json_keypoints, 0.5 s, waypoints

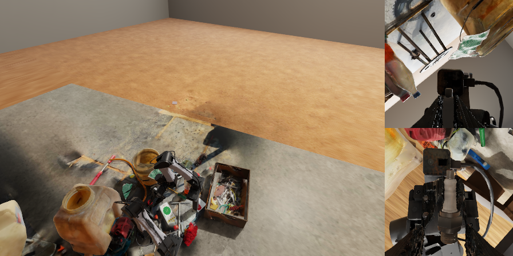R 258 -16 295, 20 93 -31, -76 -5 -65, 37. L 279 -1 263, 25 -90 -35, 76 -4 65, 11. Camera -241 499 1572, 27 -72 -64, -94 -35 0
{"right": {"points": [234.0, -127.8, 332.2, 279.8, -14.9, 313.5, 236.7, -17.9, 276.3]}, "left": {"points": [249.4, 107.1, 305.2, 291.0, -2.0, 273.7, 267.2, -0.7, 253.2]}}

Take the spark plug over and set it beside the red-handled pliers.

{"right": {"points": [233.3, -125.0, 327.9, 280.5, -13.1, 307.3, 238.7, -16.2, 270.4]}, "left": {"points": [249.6, 107.4, 305.3, 286.6, -1.4, 269.5, 271.4, -0.5, 256.5]}}
